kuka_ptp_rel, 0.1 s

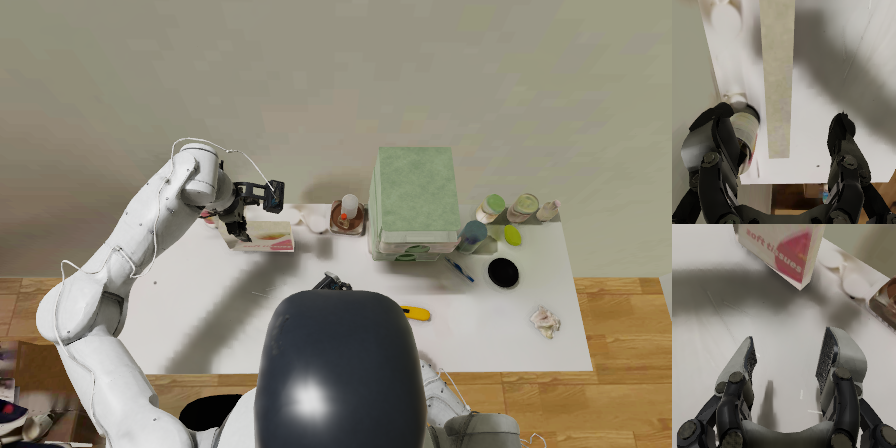R joints -91 -65 52 -123 -82 1 35, 358 20 82, 69 60 -40, 68 -73 7, 58. L joints 4 -49 -19 -80 2 -53 -87, 485 188 188, 1 -24 -97, -100 0 -1, 79. Camera 76 -2 1171, 38 -2 -92, 0 -100 2

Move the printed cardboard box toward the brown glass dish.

R: PTP_REL {A1 -0.49, A2 0.06, A3 0.64, A4 -0.17, A5 1.50, A6 -0.18, A7 0.17}
R: GRIP(58.6)
L: PTP_REL {A1 0.95, A2 -0.51, A3 -0.47, A4 -0.07, A5 1.55, A6 0.77, A7 0.67}
L: GRIP(79.8)
